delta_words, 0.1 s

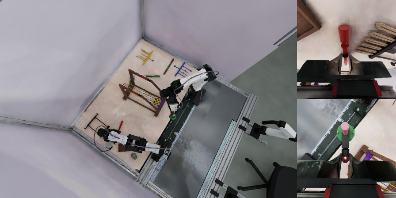R 195 1138 258, 9 71 -70, -99 1 -11, 25. L -263 1285 70, 1 100 0, -94 1 34, 20. Camera 1298, 1 96 28, 100 -1 0

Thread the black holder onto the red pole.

R right 0 tipaway 0 close 25 L right 4 up 22 away 5 tipaway 0 close 20
